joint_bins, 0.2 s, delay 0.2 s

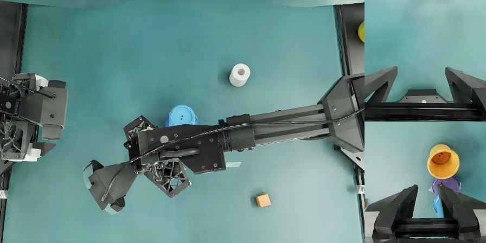R joints 8 35 -29 0 82 -26, -72 45 139, 0 -1 -100, 82 57 0, 26. L joints 0 -37 50 -1 58 3, -7 255 168, -1 -25 -97, -100 3 0, 65. Camera -133 4 790, 21 -1 -98, -1 -100 0

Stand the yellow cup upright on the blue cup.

128 128 129 128 128 128 99 128 128 128 128 128 128 255
